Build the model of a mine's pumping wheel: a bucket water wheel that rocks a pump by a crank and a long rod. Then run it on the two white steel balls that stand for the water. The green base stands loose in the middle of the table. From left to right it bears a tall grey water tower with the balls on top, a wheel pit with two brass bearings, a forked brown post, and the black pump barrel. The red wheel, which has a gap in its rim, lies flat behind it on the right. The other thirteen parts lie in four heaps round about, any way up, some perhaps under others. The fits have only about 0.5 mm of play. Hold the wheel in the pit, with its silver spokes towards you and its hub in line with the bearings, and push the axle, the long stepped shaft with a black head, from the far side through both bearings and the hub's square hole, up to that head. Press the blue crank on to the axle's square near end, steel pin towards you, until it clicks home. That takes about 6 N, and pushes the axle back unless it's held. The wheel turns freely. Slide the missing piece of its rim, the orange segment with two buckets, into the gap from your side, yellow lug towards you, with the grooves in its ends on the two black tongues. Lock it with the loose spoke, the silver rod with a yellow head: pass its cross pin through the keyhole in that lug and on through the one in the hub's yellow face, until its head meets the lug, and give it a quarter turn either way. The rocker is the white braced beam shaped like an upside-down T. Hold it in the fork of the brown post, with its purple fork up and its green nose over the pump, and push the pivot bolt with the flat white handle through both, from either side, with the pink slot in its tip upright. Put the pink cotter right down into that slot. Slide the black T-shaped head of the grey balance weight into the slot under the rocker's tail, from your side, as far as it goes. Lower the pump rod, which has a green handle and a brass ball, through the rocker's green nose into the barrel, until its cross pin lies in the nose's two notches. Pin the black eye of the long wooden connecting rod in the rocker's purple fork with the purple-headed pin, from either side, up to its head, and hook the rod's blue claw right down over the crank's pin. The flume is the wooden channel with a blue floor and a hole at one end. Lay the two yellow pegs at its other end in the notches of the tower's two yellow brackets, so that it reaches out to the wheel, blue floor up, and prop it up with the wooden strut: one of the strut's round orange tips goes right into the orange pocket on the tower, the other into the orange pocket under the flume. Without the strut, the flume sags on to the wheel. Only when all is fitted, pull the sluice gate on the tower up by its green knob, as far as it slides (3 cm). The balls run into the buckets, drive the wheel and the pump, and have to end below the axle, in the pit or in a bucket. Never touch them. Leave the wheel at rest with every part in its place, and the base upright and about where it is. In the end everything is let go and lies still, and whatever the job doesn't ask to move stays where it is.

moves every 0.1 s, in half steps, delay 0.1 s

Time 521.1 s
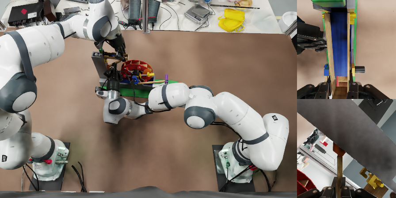C563 R451718417499485599436424487009e556673329 L468705417521598497509501600031e392610319

hold
L500502500
L503504499
L503506499
L500506500
L500508500
L500510500
L502510501
L502510501
L502510501
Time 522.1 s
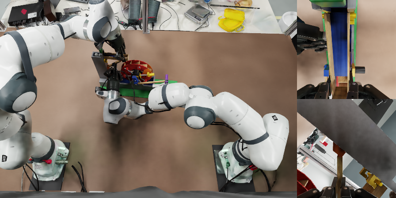C563 R451718417499485599436424487009e556673329 L468705417522598497509501600031e392610319

L502510501
L502512501
L502512501
L502512501
L502512501501500503490
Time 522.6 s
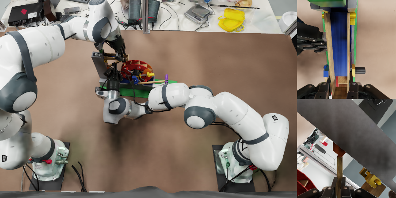C563 R451718417499485599436425487009e556673329 L468706417522598497509501600031e393610319

L500514500
L500514500501500506490
L499514502500498507490
L499514502500498507490
L499514502501498510490
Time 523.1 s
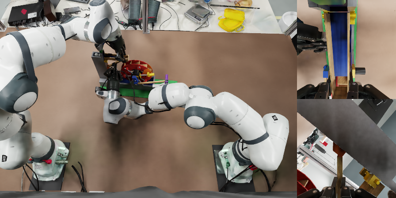C563 R450718417499485599436425487009e556673329 L468707417521598497509501600031e393611319

L499514502501498510490
L499514502501498510490
L498512499499498512490
L498512499499498512490
L498512499499498512490
L497510501499498512490
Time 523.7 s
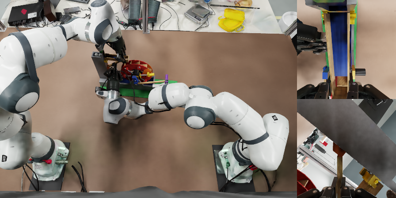C563 R450718417498485599436425487009e556673329 L468708417521598497509501600031e394611320

L497510501501498510490
L497508501501498510490
L497508501501498510490
L497506501501500510490
L497506501500500507490
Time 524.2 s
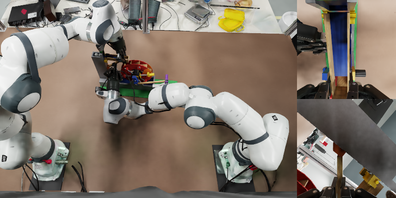C563 R451718417499485599436425487009e556673329 L468709417518598497509501600031e395612320

L497506501
L498504499
L498504499
L498504499
L498500499501500498490
L498496499501500496490
L498490499500500493490
L500486500499500490490
L500482500499500487490
L501478498498500484490
L501478498498500484490
L501478498498500484490
L501478498498500484490
L501478498500500486490
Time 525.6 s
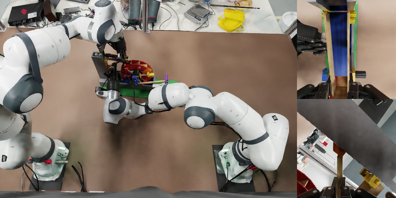C563 R451718417499485599436425487009e556673329 L468709417516599497508502600031e396612320

L501478498500500486490
L499482497501502488490
L499488497500502493490
L498498496
L498504496
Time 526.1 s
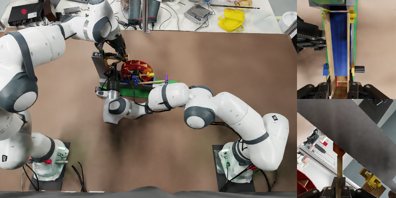C563 R451718417499485599436425487009e556673329 L468705417523597497509501600031e393611319

L499508497
L501508498
L501506498
L502504501
hold
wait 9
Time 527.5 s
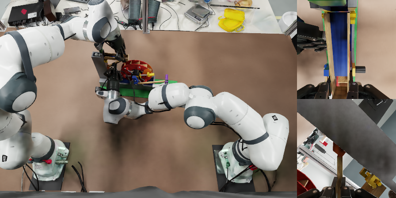C563 R450718417499485599436425487009e556673329 L468706417523597497509501600031e392610319

hold
hold
hold
hold
L499496502
L499496502
L499496502
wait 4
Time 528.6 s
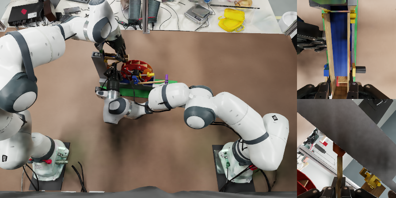C563 R450718417499485599436425487009e556673329 L468706417523597496509502600031e393611319

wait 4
L500502500
L500504500
L499506502
L499508502
L499508502
L500508500
L500508500
L500508500
L499510502502500501490
L499512502
L499512502502500504490
L499514502
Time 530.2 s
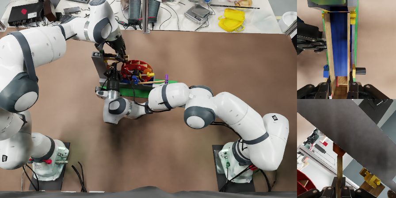C563 R450718417499485599436425487009e556673329 L468707417522598496509502600031e393611320

L499514502503500507490
L499514502503500507490
L498512499502500508490
L498510499503500507490
L498508499
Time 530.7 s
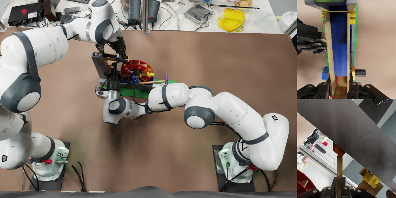C563 R450718417499485599436425487009e556673329 L468709417520598497508502600031e395611320

L498508499
L498508499
L498508499
L498508499
L498508499
L498506499
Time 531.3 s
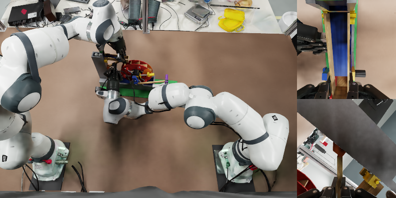C563 R450718417499485599436425487009e556673329 L468709417518598497509501600031e395612320

L498506499
L498506499
L498506499
L498506499
R498502499498498499526 L500502500
R498502499498498499526 L500500500
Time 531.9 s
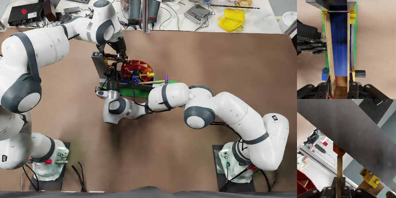C563 R451718417499485599436425487009e556673329 L468709417518598498509501600031e395612320

R498502499498498499526 L500500500500500500526
R506494502501502498515 L500496500500500500526
R511492505 L500496500500500500526
R511492505 L500494500500500500518
R511492505 L502490501501500498506
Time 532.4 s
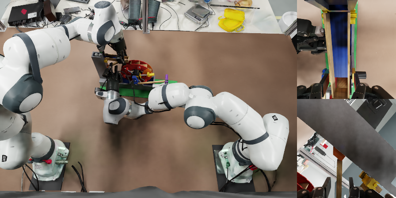C563 R449719417497486599436425488035e556673329 L468710417517599497509501600054e396612320

R511492502 L501486503
R507492500 L501486503
R504494498 L502488501
R502496497 L501490498
R501498496 L501492496
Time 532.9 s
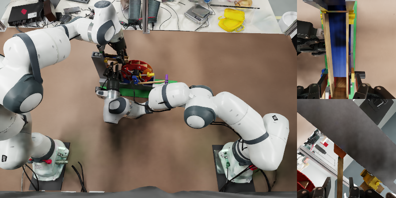C563 R450718418498486599435425488035e556673329 L468710418517599498508501600057e396612320

R499498497 L501494496
R499498497 L499496494
R501498491 L499496494
R503498485502500501500 L498498496
R503498478 L496494495
R502498472 L496488495
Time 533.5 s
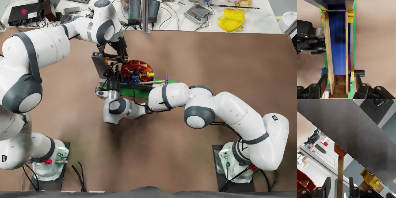C563 R451718417498485599435425488035e556673329 L468709418517598498509500600057e395612320

R502500468 L493482496
R503502466 L492476494
R504504464 L492472494
R506506461 L492470494
R506510447497500505500 L491462496
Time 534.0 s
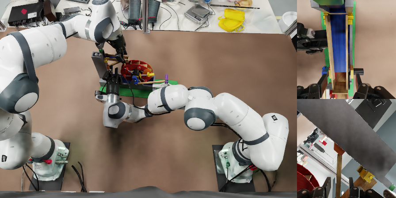C563 R450719411498483599434426486035e555672326 L468705418518598499509499600057e393611319

R508512433496500507500 L491458496
R507514423496500507500 L489442498
R509514417496500507500 L487430498
R509512417497500505500 L474422500498500503500
R510512420498500506500 L461418501498500506500
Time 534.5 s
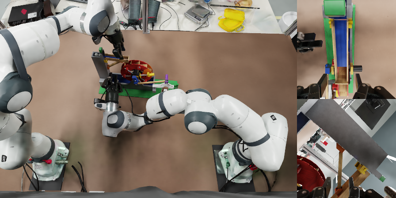C563 R450721398498484599434426487035e554670322 L465696418518598499509500600057e389609318

R509510446498500506500 L441426502498500511500
R509506472497500505500 L430434501498500513500
R509504494496502507500 L425442501500500514500
R510502507496502507500 L425446501500502514500
R509502508496502507500 L426448499500502514500
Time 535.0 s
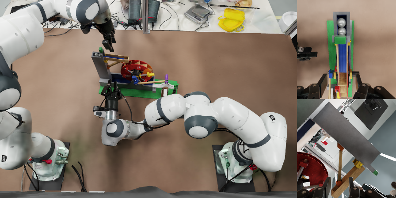C563 R450722389498483599433427486035e553669319 L453683419511599499508500600057e383607317

R507504507496500507500 L433452499500502514500
R506504506497500505500 L441458499501502513500
R503504502 L451464499501502510500
L461472498499500509500
L472478496498500506500
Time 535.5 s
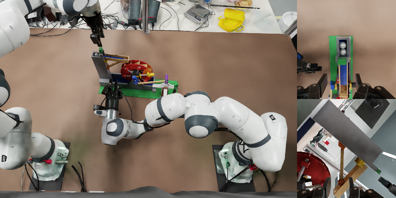C563 R451722390499484599435425488035e553669319 L439675420503600500509499600057e377606316

L485494497
L495506497
L501514496
L501520496
L501524496
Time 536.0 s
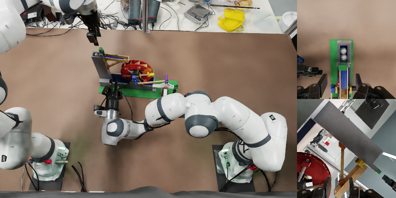C563 R451722390499485599436425488035e553668319 L436674420501600500508500600057e375605316

L501524498
L504522501
L504516501
L506510502
L506506502
